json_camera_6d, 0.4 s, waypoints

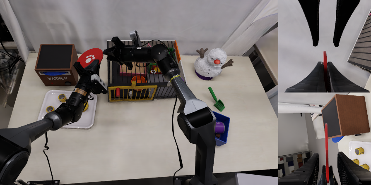R -124 -155 724, -90 -9 42, 31 54 79, 26. L -171 -116 714, 29 -84 45, 32 53 78, 4. Camera 867, 10 -48 -87
{"right": {"position": [-0.124, -0.155, 0.724], "rotation": [0.295, -0.839, 0.457, 0.309, 0.537, 0.785], "gripper": 0.026}, "left": {"position": [-0.171, -0.116, 0.714], "rotation": [0.899, 0.087, -0.428, 0.323, 0.529, 0.785], "gripper": 0.004}}

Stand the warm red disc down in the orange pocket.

{"right": {"position": [-0.155, -0.161, 0.739], "rotation": [0.287, -0.841, 0.459, 0.316, 0.536, 0.783], "gripper": 0.026}, "left": {"position": [-0.171, -0.116, 0.714], "rotation": [0.899, 0.088, -0.428, 0.322, 0.529, 0.785], "gripper": 0.000}}
